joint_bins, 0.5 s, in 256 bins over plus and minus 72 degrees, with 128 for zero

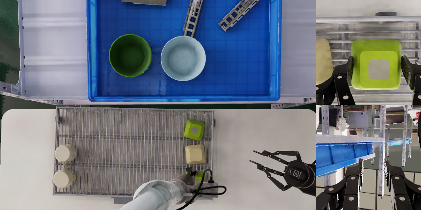R joints 69 -46 -54 39 -31 -75 158, 467 -75 328, 33 90 -29, -94 34 -2, 25. L joints -83 64 90 -68 98 54 -41, 351 68 53, 1 -34 -94, -100 -1 0, 58. Camera 542 163 1366, 6 4 -100, 3 -100 -4

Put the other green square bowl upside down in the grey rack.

128 128 128 128 128 128 128 69 128 128 128 128 128 128 129 195
